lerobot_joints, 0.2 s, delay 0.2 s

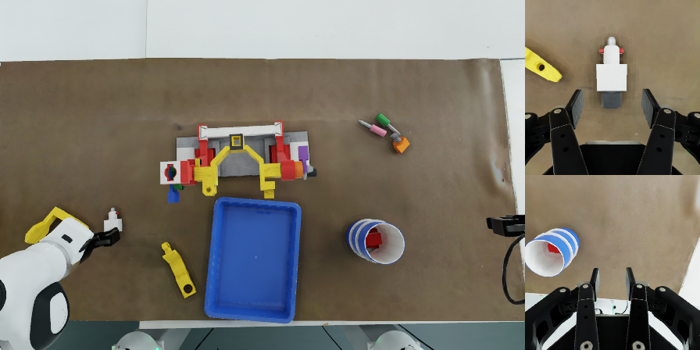R joints -5 -23 -2 -121 -1 97 -10, 430 -455 307, -1 0 -100, 9 -100 0, 36. L joints 1 -27 -1 -163 -1 149 -3, 396 441 67, 20 2 -98, 11 -99 0, 66. Camera 459 2 858, 12 0 -99, -1 -100 0
{"right_j1.pos": -4.5, "right_j2.pos": -23.3, "right_j3.pos": -2.3, "right_j4.pos": -120.7, "right_j5.pos": -1.1, "right_j6.pos": 97.2, "right_j7.pos": -9.7, "right_grip.pos": 41, "left_j1.pos": 0.6, "left_j2.pos": -26.7, "left_j3.pos": -1.4, "left_j4.pos": -163.3, "left_j5.pos": -0.7, "left_j6.pos": 149.1, "left_j7.pos": -2.6, "left_grip.pos": 76}

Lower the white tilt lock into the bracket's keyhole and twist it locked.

{"right_j1.pos": -4.5, "right_j2.pos": -23.3, "right_j3.pos": -2.3, "right_j4.pos": -120.7, "right_j5.pos": -1.1, "right_j6.pos": 97.2, "right_j7.pos": -9.7, "right_grip.pos": 41, "left_j1.pos": 0.7, "left_j2.pos": -24.6, "left_j3.pos": -1.5, "left_j4.pos": -163.3, "left_j5.pos": -0.7, "left_j6.pos": 151.1, "left_j7.pos": -2.8, "left_grip.pos": 76}
